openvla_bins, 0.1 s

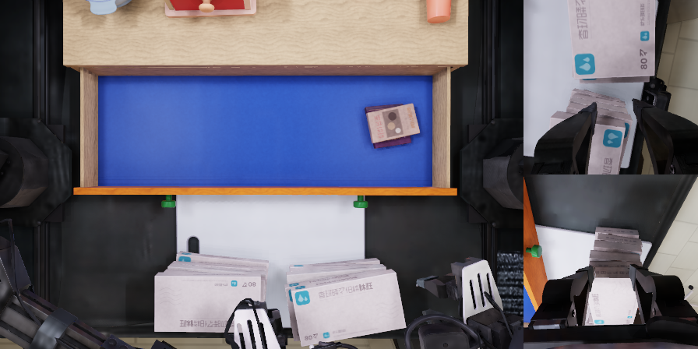R 251 187 591, -33 5 94, 18 98 1, 35. L 22 234 595, 35 -8 94, 18 98 2, 35. Camera 755, -1 1 -100

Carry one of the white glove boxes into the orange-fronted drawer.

128 128 128 128 128 128 146 128 128 128 128 128 128 146
